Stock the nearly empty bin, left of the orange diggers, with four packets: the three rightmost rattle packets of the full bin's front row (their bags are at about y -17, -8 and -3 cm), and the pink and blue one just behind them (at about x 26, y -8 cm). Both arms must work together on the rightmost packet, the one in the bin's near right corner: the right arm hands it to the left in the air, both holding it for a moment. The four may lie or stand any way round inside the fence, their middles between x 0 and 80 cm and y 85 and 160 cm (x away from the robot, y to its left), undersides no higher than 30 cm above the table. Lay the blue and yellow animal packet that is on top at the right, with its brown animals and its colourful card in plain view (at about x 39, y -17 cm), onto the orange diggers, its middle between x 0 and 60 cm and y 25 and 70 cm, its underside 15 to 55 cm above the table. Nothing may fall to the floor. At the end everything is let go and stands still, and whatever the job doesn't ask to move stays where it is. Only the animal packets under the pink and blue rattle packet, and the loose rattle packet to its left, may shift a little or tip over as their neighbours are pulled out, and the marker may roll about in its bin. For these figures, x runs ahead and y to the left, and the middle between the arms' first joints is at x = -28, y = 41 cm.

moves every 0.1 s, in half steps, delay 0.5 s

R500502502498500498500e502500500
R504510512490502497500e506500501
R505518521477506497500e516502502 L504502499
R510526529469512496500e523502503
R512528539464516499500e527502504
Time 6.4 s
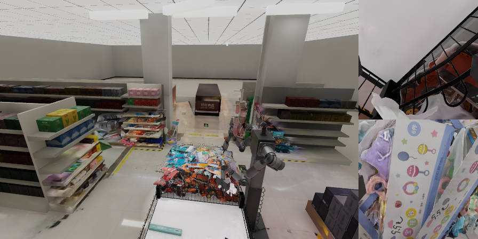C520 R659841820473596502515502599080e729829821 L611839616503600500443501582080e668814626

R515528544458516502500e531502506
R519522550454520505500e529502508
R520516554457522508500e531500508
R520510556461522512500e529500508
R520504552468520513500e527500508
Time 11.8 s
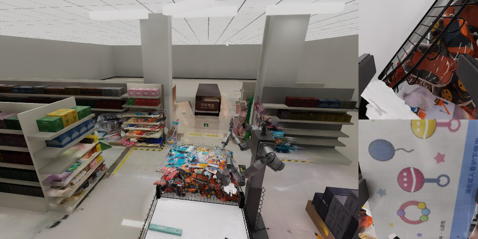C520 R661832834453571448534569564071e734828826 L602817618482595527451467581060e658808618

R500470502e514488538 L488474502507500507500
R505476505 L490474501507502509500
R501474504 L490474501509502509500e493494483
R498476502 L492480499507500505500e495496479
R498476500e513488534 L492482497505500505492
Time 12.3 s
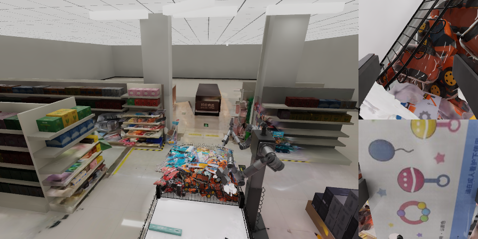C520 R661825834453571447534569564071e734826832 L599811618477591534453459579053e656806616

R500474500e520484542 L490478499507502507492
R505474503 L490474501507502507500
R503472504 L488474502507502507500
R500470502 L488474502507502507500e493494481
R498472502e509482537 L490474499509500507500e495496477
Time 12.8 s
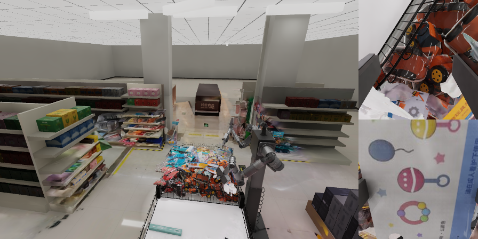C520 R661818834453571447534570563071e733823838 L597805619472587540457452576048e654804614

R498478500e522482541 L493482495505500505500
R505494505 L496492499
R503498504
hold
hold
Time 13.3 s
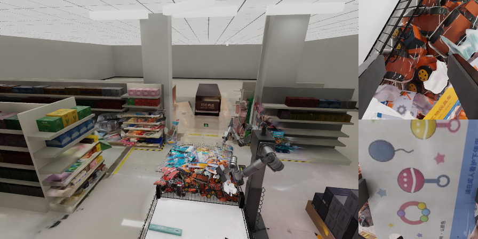C520 R661810834453571447534569564071e733820844 L594799620467582547462443573045e652802613

hold
R486494498500502502490e492498501
R448474489501506508490e475492506
R404444478501512518490e451482511
R370412468502516526490e431474514
R354386455500518530490e418462518
R348360443497518537490e412452521
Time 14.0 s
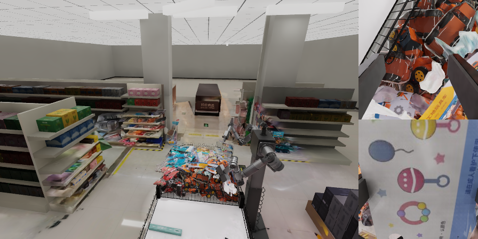C520 R661809834453572448534569564071e733817849 L594798619466581547463442573045e652801612

R359340434496516541490e412444521
R382340428496512541490e420440522
R405342429494508539490e428438521
R434364435492504531490e440442519
R458396448496502525490e458454514
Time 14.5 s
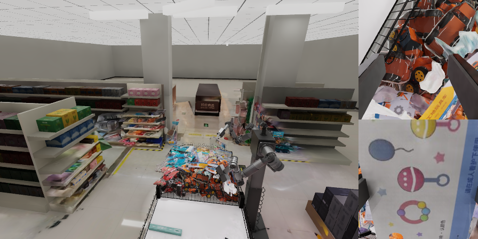C520 R622780823427553458525579556071e717809853 L594798619466581547463442573045e652801612

R477438467498502514490e475472508
R492476487e490488503
R500494498
hold
hold
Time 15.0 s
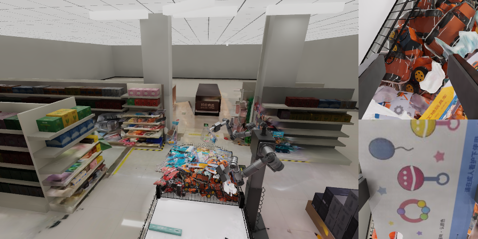C520 R603748808412528461505587549071e702798856 L594798619466581547463442573045e651801612

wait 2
L495496507500502502500e498496500
L481482525501506506500e493492505
L467466549500512512500e485484510
L453452580497518519500e480478515
L445436609497524523500e477470520
L447424633498528527500e472462526
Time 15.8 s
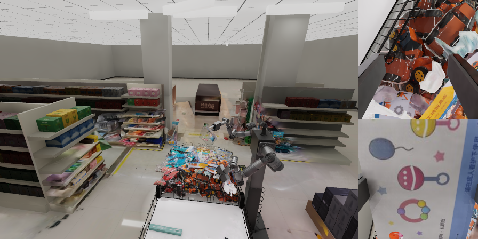C520 R602745806412526461504587549071e700795857 L593797620466581548463442572045e651800612

L452412657496532531500e470456531
L466404681497536533500e468450533
L486402696497538533500e469444537
L506404709497540535500e472442541
L529412716495540535500e474438542
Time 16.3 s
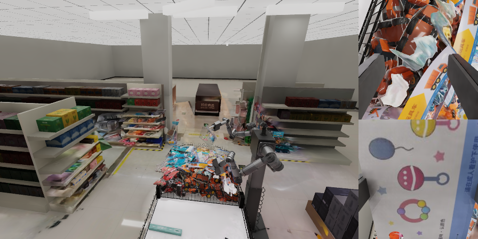C520 R602745806412526461504587549071e700795857 L580783643460575553488438578045e646794616

L554424715495540533500e478436544
L573436710497540533500e482436545
L587452697496540531500e486438544
L599470682494538529500e490438544
L602486661494534527500e494440543
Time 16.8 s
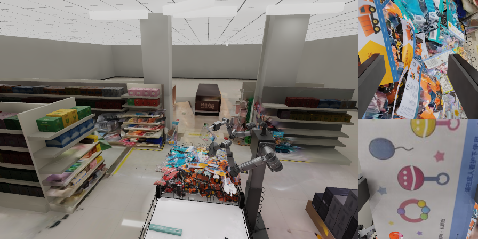C520 R602745806412526461504587549071e700795857 L578757696459562566535444575045e639780626

L599498639493530523500e498444539
L591510614493526521500e499450535
L580514593495522519500e502460530
L565518571494518513500e503468524
L547514548495514509500e503476518
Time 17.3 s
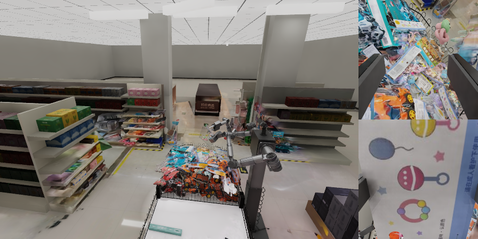C520 R602745806412526461504587549071e700795857 L601745748468554578572461557045e635765636

L526508527499508506500e501488508
L509504509e500496502
hold
hold
hold
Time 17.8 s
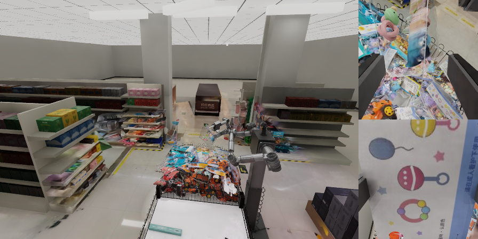C520 R602745806412526461504587549071e700795857 L620748771476553581587474542045e635755644

hold
R505494491
R512488484
R513482480 Le513526520
R514482482 Le516530524
R508486487 L507500505
R506488485e479500479
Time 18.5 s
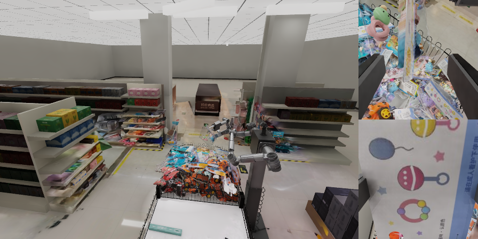C520 R602744805412526461504587549071e699794857 L622749772477553581588475541045e636755645

R507486479e474500472
R506482473
R506482475 Le510516513
R505488481 Le510516513
R501494492 L502500502500500500460
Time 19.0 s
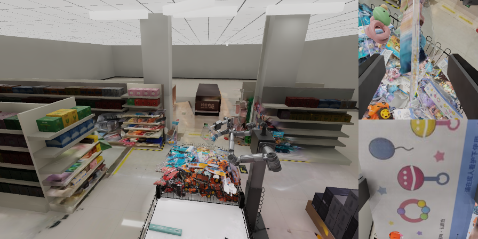C520 R605741802412527462505587550071e696792856 L622749773477553582588476541045e637757647

Re494506489 L500500500500500500460
Re496506488 L500500500500500500475
L500500500500500500493
hold
hold
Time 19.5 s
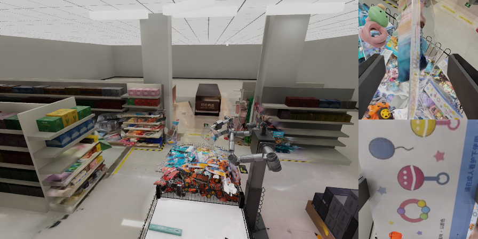C520 R606738797412526461504587550070e691791852 L622749772477553581588475541025e638759648

hold
hold
R500500500500500500514
R500500500500500500511
hold
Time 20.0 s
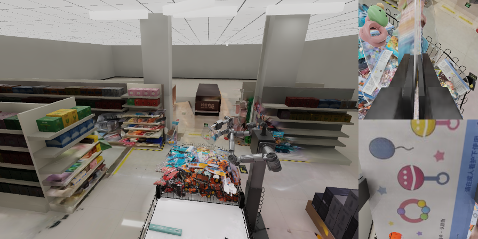C520 R606737797411526461503586550070e690791851 L622748772477553582588475541002e638759648

hold
hold
hold
R511496504
R522494509
R522494511
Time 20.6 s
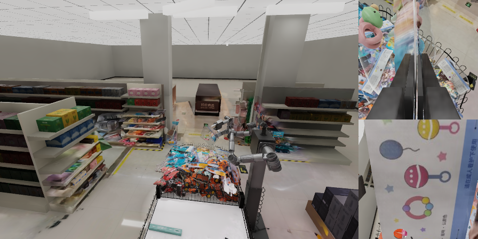C520 R606737797411526461504587549081e690791851 L622749772477553581588475541001e638759648

R518496510
R511490506e490500489
R507484505e483496482
R506480499
R504484501
R504486501
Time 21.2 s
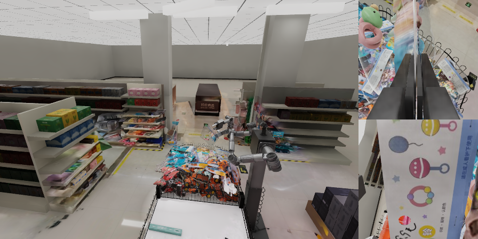C520 R610735798412525461503587549081e690790852 L622749772477553581588475541001e638759648

R502488502
R502488502e488496486
R504490501e486498484
R504490497
R502492500
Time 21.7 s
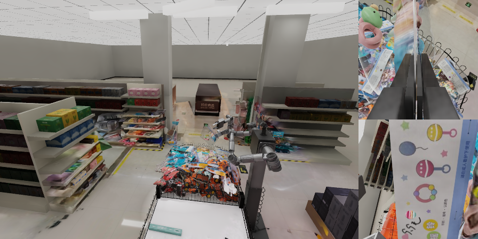C520 R612733799411526461504587550081e688789851 L622749772477553581588475541001e638759648

R502492502
R502492502
R500494500e490500485
R500494500e489502481
R502494498
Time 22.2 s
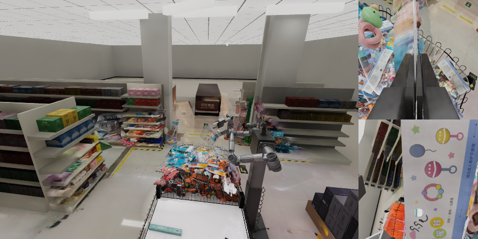C520 R613730799412526461503587550081e685787849 L622749772477553581588475541001e638759648

R502496500
R502496502
R502494502
R502494500e490500487
R502496500e490500485
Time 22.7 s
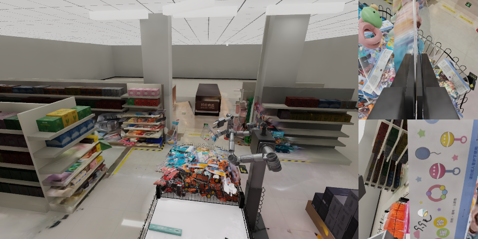C520 R613729800412526461503587550081e683786847 L622749772477553581588475541001e638759648

R502494498
R500494500
R500496500
R502498500
hold
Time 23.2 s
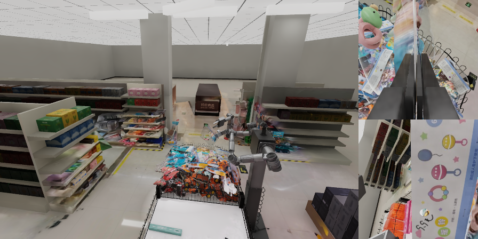C520 R614728800412526461504587550081e682785846 L622749772477553581588475541001e638759648

Re497502490
Re497502490
hold
hold
hold
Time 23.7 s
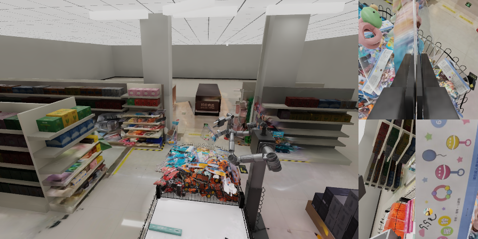C520 R614727800412526461503587550081e681784845 L622749772477553581588475541001e638759648

L463502481498494502499e494500487
L364502429496478511499e479502455
L250502349491456520499e464502408
L326502388494468513499e474500433
L295498328490462516499e473498411
L347494367492472513499e482498434
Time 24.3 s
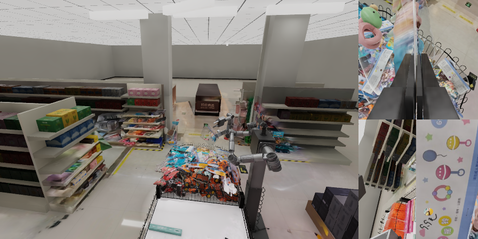C520 R614727800412526461503587550081e681784845 L620749772476553581588476542001e637759645

L298488279488456516499e480494402
L354486333490470514499e486494429
L327478244486456514499e488488401
L378480312488468512499e492490428
L371472236485458510499e496484406
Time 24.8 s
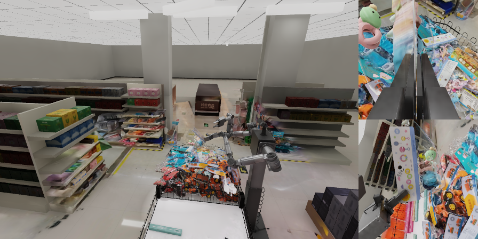C520 R614727800412526461503587549081e681784845 L567749735444553563571492570001e631759628

L414474312487472510499e498488434
L419468263487464508499e504486419
L423460224483460511499e509484410
L452468281489468508499e510486428
L484488407494486503499e504492469
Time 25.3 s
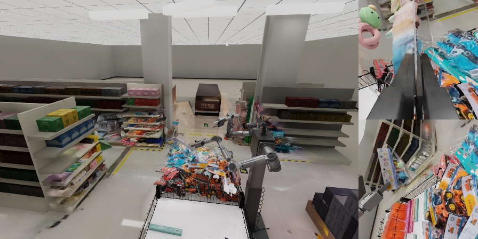C520 R614726800412526461503587550081e681784844 L526743673419550531542513590001e629757604

L497496480
hold
hold
hold
hold
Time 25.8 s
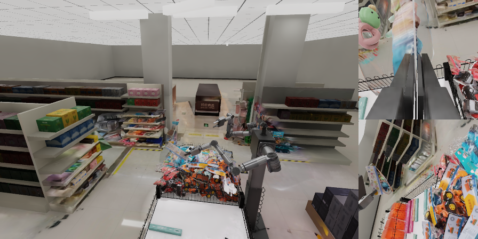C520 R614727800412526461503587550081e681784844 L513737627412547506519523595002e630754590

L495534495493502497499e503510493
L486628474476506487499e512542474
L488746445456512476499e527578450
L508846416441520466499e546606431
L515726439462512477499e534568455
L546746427459516472499e541566452
L584836399442532462499e563584432
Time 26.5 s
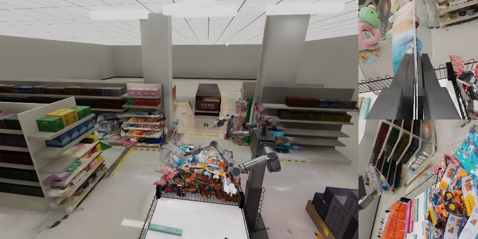C520 R614727800412526461503587550081e681784844 L511753625414551504524535591002e632760585

L571740419465516471499e548560453
L586702423470518472499e546548457
L605720418463528471499e552548454
L598680425474516473499e543538463
L543572465490506489499e518514485
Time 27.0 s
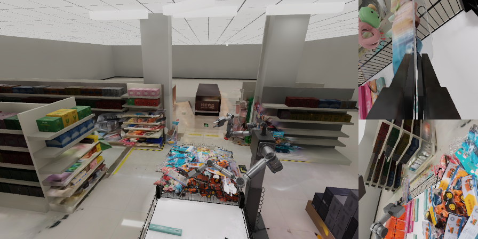C520 R614727800412526461503587550081e681784844 L520823607429570493551559563001e641776574

L507512493
hold
hold
hold
R499514504502500498500e506508501
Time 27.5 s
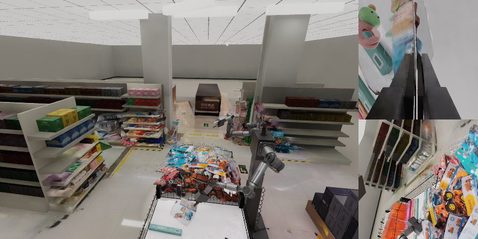C520 R614726800412526461503587550081e681785844 L539865592442581486571558540002e652788564

R494552511507500493500e520528501
R493606521514500484500e538554498
R498658531519500475500e558576498
R511696535523498466500e581590498
R534728538526494460500e599596498
R558744538526490458500e618598495
R586754536526486454500e636592492
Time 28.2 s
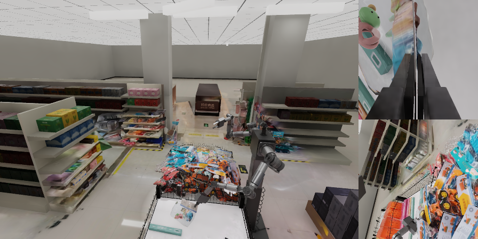C520 R613741803414535463509582557081e688793844 L539864592442580486571558540002e652788563

R614750534525482452500e642578491
R636730529523480452500e644562491
R647702523520480455500e640546490
R644666519515480461500e628532491
R631630513510482468500e608518492
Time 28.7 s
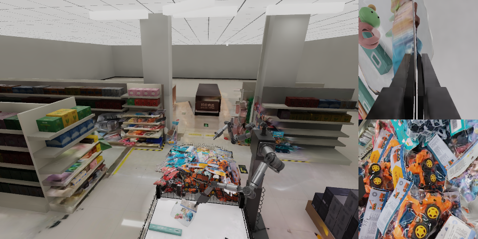C520 R624795812433568469526560576081e711812843 L539864592442580486571558540002e652788563

R604592509506486475500e580510494
R565554505504492483500e546504497
R527520502501498494500e518500499
R506504501
hold
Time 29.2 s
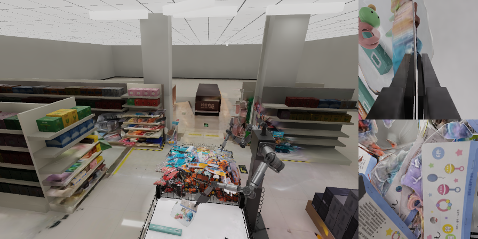C520 R659844818468591474527535590081e741824841 L539864592442580486571558540002e652788563

hold
hold
R497512496 L500512500
R495522493502500498500 L500522500
R496526488499498496500 L502528500
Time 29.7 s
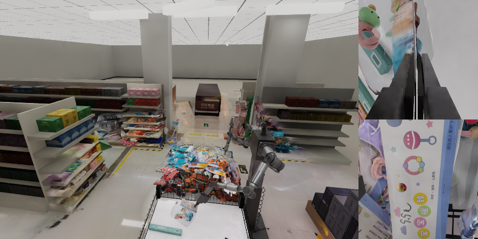C520 R667850818475593474526532591081e750825840 L539864592442580486571558540002e652789564

R494526489 L502528502e507524517
R497518492 L502520500e506522515
R497518494502500498500 L502522502
R495524493 L502524502
R495526491 L502526502
R495526491 L500526500
R497518492 L500520500
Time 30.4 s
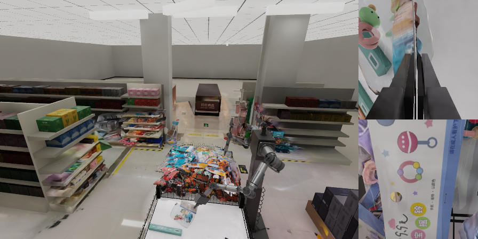C520 R666856817476594475526531591081e751826839 L539869591442580486570558541002e653791566

R499512494 L502514502
R500510498 L502512502
R500506498 L500506500
hold
R502502500500500500475 L500500500500500500540
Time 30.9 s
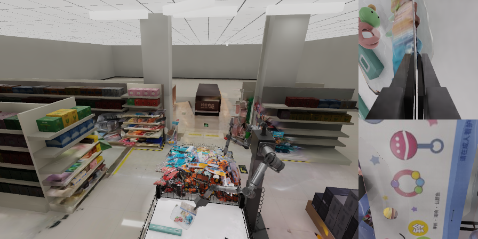C520 R664862816477594476527530592081e751827837 L539875591442580486571558540002e654794568

R502502500500500500475 L500500500500500500540
R502502500500500498490 L500500500500500500527
hold
hold
hold
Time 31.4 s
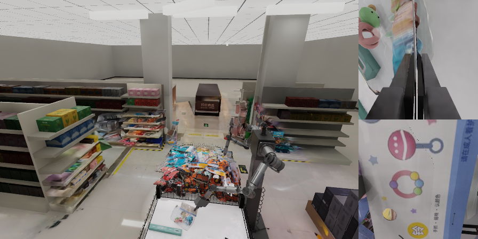C520 R663863815477594475526530592065e752827836 L539876591442580486570558540018e654795569

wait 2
R500488502 L506492501
R501476504 L513484504
R499472504 L513482504
R497470505 L512482502
R497470505 L514480502
R497470507 L514480502
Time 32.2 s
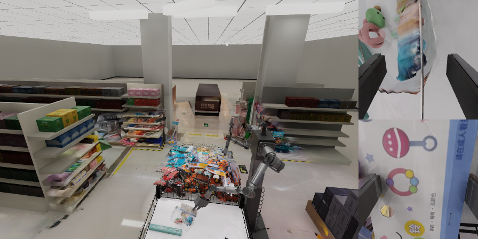C520 R665863815479595475527530591057e751827836 L539876592442580486570558540044e654794568

R499472504 L514482502
R499474506 L510482501
R499472506 L506478499
R499472506 L506476501
R499472506 L504476501e501500496
